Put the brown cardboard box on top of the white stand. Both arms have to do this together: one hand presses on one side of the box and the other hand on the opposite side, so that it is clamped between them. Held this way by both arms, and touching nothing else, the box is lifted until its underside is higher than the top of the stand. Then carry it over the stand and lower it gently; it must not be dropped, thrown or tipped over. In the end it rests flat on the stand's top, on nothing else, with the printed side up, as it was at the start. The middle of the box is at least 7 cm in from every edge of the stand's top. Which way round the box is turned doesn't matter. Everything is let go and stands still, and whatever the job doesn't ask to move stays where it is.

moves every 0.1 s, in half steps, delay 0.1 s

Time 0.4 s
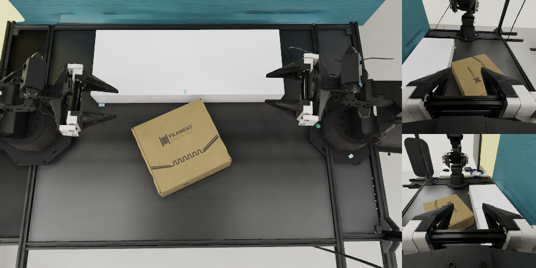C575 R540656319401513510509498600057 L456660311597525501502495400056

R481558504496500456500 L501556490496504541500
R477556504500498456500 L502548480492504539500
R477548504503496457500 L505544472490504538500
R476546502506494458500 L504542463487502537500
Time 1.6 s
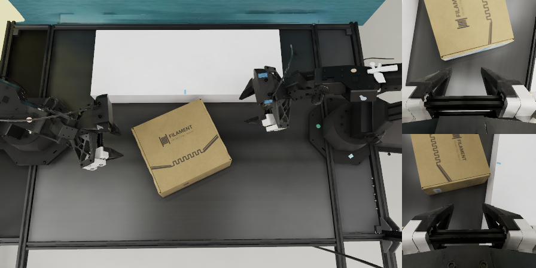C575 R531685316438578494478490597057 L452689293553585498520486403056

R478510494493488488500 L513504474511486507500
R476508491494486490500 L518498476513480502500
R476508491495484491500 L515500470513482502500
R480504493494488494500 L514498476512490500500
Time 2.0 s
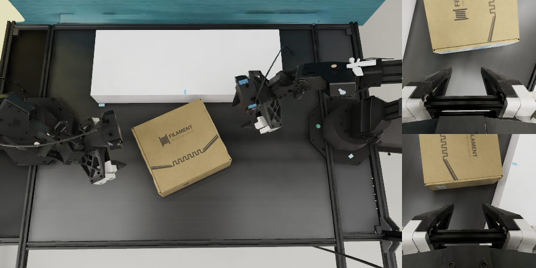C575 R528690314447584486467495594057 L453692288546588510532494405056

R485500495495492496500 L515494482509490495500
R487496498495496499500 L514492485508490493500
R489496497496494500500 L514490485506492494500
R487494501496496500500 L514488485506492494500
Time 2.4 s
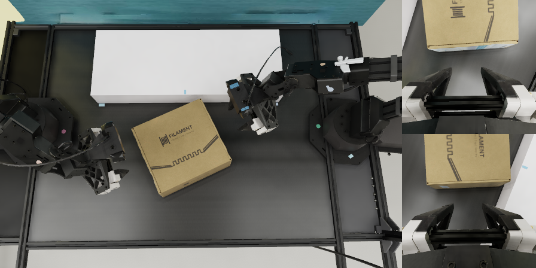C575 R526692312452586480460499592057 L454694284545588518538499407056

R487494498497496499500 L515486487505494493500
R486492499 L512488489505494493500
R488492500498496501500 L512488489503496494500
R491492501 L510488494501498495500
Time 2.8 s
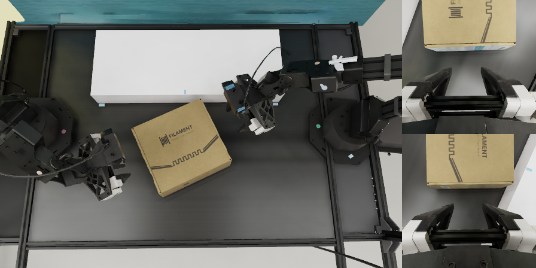C575 R525693312455586478457501590057 L454694282545586522541502409056

R493486500 L511486498
R494486501 L510486501
R493488504 L510486501
R494486501 L508488502
R492488502 L509486499
R493486504 L509486499
R494486501 L509486499
R495488503 L511486498
R494488501 L509486499
R493488504 L508486498
R494488501 L509486499
R493486504 L507488500
R493486504 L509486499
R495488503 L509486499
R492486502 L509486499
R487510501 L515508503
R482530497 L517534506
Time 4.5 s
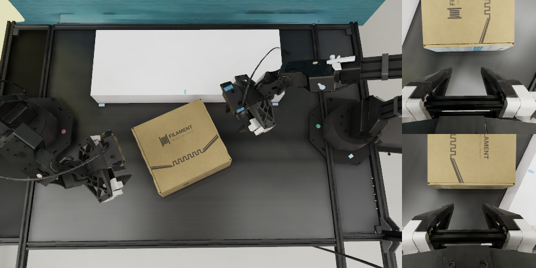C575 R525694312455586477456501590057 L455694282546586523542502409056

R475552493 L525556511
R477566488 L525570520
R469554479 L533558529
R461536476 L541540532
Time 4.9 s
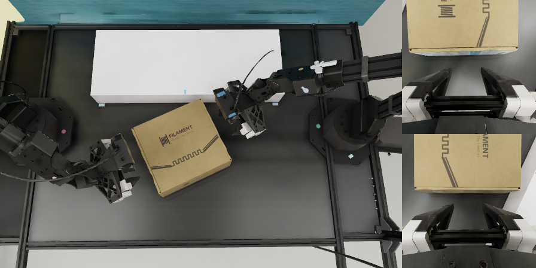C575 R520704311454586477456500590057 L460703282547585522541500409056

R460512475 L540516530
R459490480 L538498526
R461478483 L536486519
R462476482 L536484519
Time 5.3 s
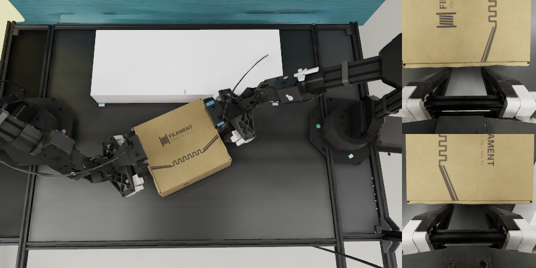C575 R516708308455587477457502590056 L465707285546586522542501409056

R466450480500502507500 L532458519501502497500
R466422473499506510500 L532432519501504495500
R470396469499508510500 L532402519500506493500
R470370469500510516500 L531380517498508489500
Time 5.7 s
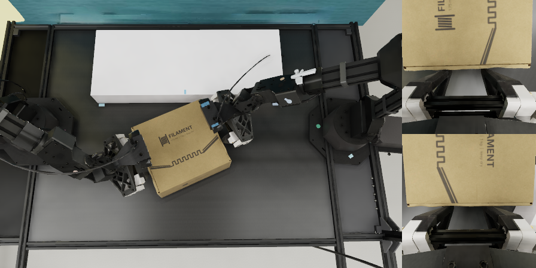C575 R515706307460589479460504591056 L465704285543588522539504408057

R470360476501510518500 L531370521497510488500
R470354480499512519500 L530370531496510486500
R472366511500514521500 L534380559498512485500
R476378535500518521500 L535394588498512485500
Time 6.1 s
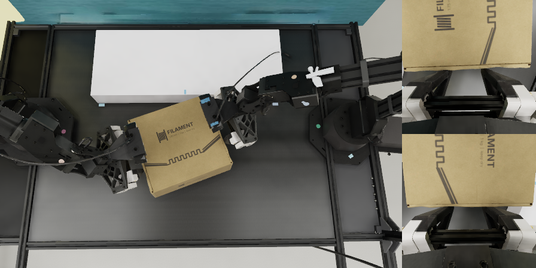C575 R516692304460590482466503594056 L464690286543589517531503405057

R474404554500518521500 L536420606500510484500
R472424564499516522500 L538436610500508484500
R469434559499512522500 L536450595502508483500
R466440557499512522500 L534456591502510480500
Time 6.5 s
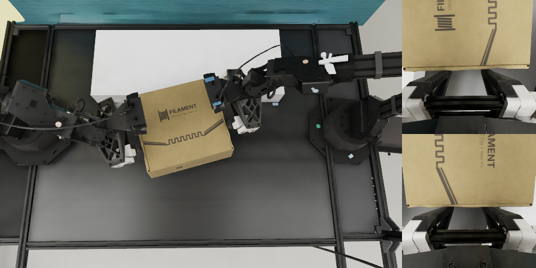C575 R518685314460591487473502596056 L465683300542590512525502403057

R467440558499514522500 L534458591501512478500
R466444554499512522500 L534462587501510481500
R465442555500512523500 L535460586502510480500
R465444555500512523500 L535458586501510478500
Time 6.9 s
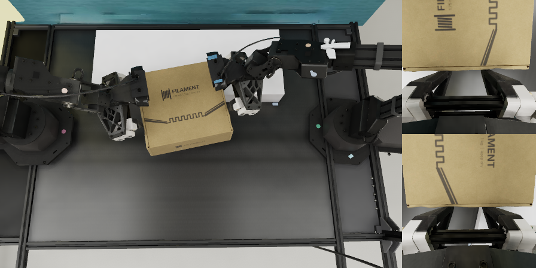C575 R519684325459591489480502598056 L465683315542590509519501402057

R464446553499512522500 L536458579501512478500
R465444555501510522500 L538458578500510479500
R467450556500510521500 L540456578500510479500
R467450556502510520500 L541454576502510480500
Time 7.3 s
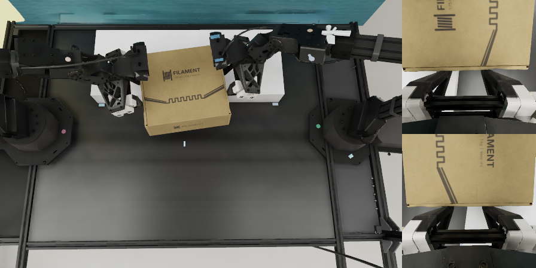C575 R520684336457590492486502599056 L465683329543590506513500401057

R466450557502510520500 L543456575502510480500
R465450555502510520500 L542456573501510481500
R465452548501510518500 L541456564501510481500
R463458549502508520500 L542462561501510481500
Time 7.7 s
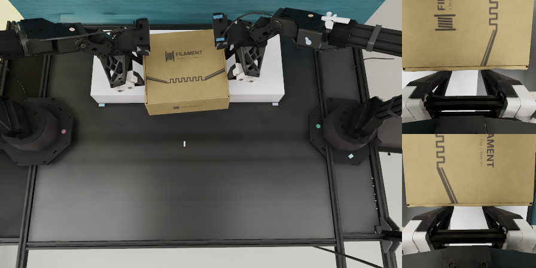C575 R521684347456590495492502600056 L466683343545589503508499400057

R464468550501508518500 L543468563501510481500
R463462535502506520500 L544468544502508483500
R463474524502506520500 L542480529500506484500
R462486517502504520500 L541492520500508484500
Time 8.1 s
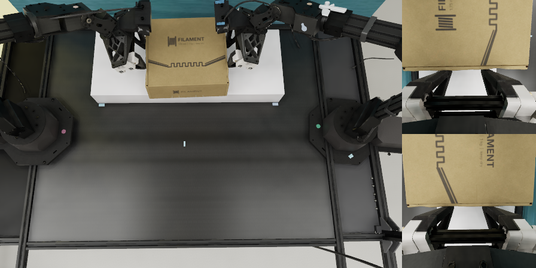C575 R521685356456590496496502600056 L466684355546589501504499400057

R459492510502504520500 L542498508500506484500
R462492499503502517500 L545490495502504483500
R465492488502502515500 L546490483502504483500
R462492482502500515500 L544490480502504483500
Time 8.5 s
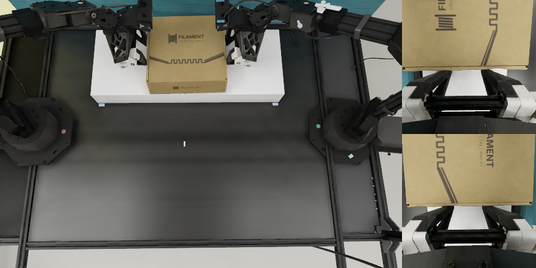C575 R521690360455589498498502600056 L466689359546589500503499400057

R463490480500500516500 L538494478501504486500
R462488482501500518500 L535496477501504486500
R483492482500500516500 L519496477501504486500
R502494483501500513500 L500502477500504488500
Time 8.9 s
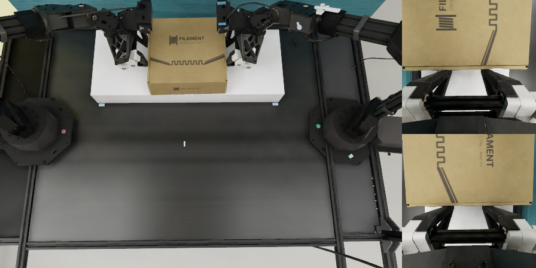C575 R521692360453588498498501600056 L466691360548588500503499400057

R518494483501500509500 L482500476499504491500
R537494484499500505500 L464498477499504494500
R551460492 L450464489
R557434499 L440438500
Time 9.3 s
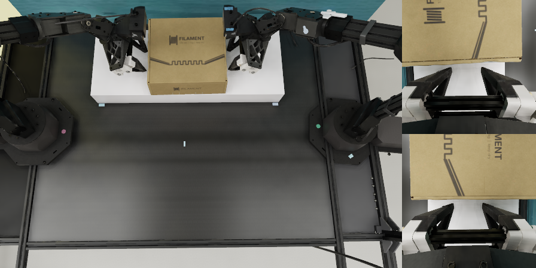C575 R525692358450586497497501600056 L463692356551586499499499400057

R557404502 L443406505
R549388502 L447392500
R539396500 L459396505
R530406504 L467406507
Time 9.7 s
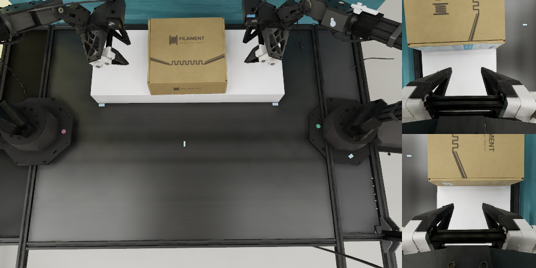C575 R534679357450586497497502600056 L454678355552586498499498400057

R516438504 L482440508
R507462505 L492464507
R501478502 L499478505
R499480503502504503500 L500482507
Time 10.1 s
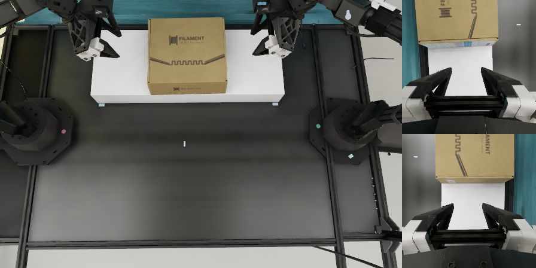C575 R537671357450586497496502600056 L451671355551586498499498400057

R499482503 L501482506
R498480504501502506500 L500482507
R499482503501502506500 L500482507
R499482503 L501482506
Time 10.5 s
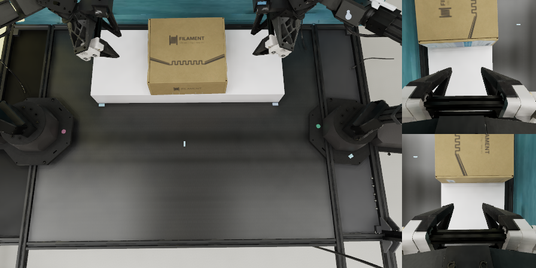C575 R537671358450587497497502600056 L451671355551586498499498400057

R498482504 L501482509
R499482503 L500484507
R499480503 L500486507
R499482503 L501482506
R498482501 L500484507
R498482501 L500484504
R499484503 L501482506
R500482504 L501482506
R499482503 L500484507
R499482503 L500484507
R498482501 L501484506
R499484503 L501484506
R499486503 L500486504
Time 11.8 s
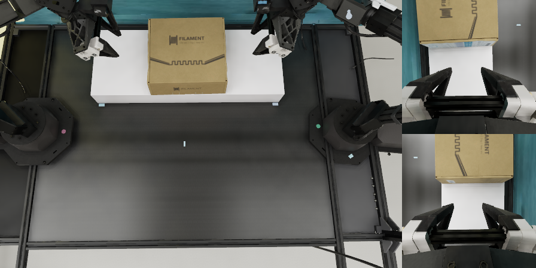C575 R537671358450586497497502600056 L451670355552586498499498400057

R498482501 L500486504
R498484501 L501486506
R498484501 L500490504
R498484501 L503488505
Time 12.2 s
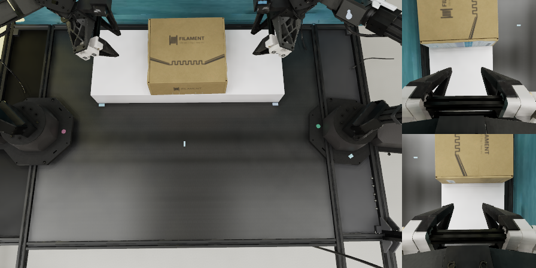C575 R537671358450586497497502600056 L451670355552586498499499400057

R498484501 L500490504
R499484503 L499490503
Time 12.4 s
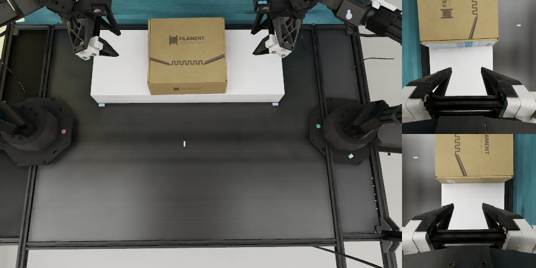C575 R537671358450586497497502600056 L451670356552586498499499400057

done
